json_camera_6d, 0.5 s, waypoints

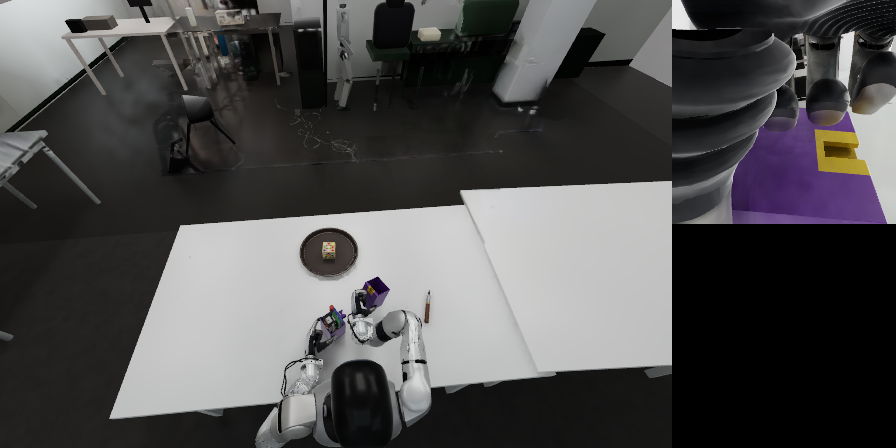R 124 277 1011, 78 -18 60, 57 60 -56, 68, tips -13 -62 135, -13 -146 129, 4 -79 86, 19 -84 84, 33 -87 74. L -29 383 984, 80 -29 53, -57 -64 51, 69, tips -18 58 138, -20 142 132, -1 79 85, 14 83 83, 28 83 77. Camera 1062, -2 -64 -77
{"right": {"position": [0.124, 0.277, 1.011], "rotation": [0.259, -0.782, -0.567, 0.569, 0.598, -0.564], "gripper": 0.068, "thumb": [-0.013, -0.062, 0.135], "index": [-0.013, -0.146, 0.129], "middle": [0.004, -0.079, 0.086], "ring": [0.019, -0.084, 0.084], "little": [0.033, -0.087, 0.074]}, "left": {"position": [-0.029, 0.383, 0.984], "rotation": [-0.190, 0.711, 0.677, -0.569, -0.641, 0.514], "gripper": 0.069, "thumb": [-0.018, 0.058, 0.138], "index": [-0.020, 0.142, 0.132], "middle": [-0.001, 0.079, 0.085], "ring": [0.014, 0.083, 0.083], "little": [0.028, 0.083, 0.077]}}

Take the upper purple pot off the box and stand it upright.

{"right": {"position": [0.139, 0.282, 1.041], "rotation": [0.081, -0.686, -0.723, 0.562, 0.630, -0.536], "gripper": 0.025, "thumb": [-0.013, -0.062, 0.135], "index": [-0.013, -0.146, 0.129], "middle": [0.004, -0.079, 0.086], "ring": [0.019, -0.084, 0.084], "little": [0.033, -0.087, 0.074]}, "left": {"position": [-0.030, 0.384, 0.986], "rotation": [-0.182, 0.717, 0.673, -0.578, -0.632, 0.517], "gripper": 0.027, "thumb": [-0.018, 0.057, 0.138], "index": [-0.020, 0.142, 0.132], "middle": [-0.001, 0.079, 0.085], "ring": [0.014, 0.083, 0.083], "little": [0.028, 0.083, 0.077]}}
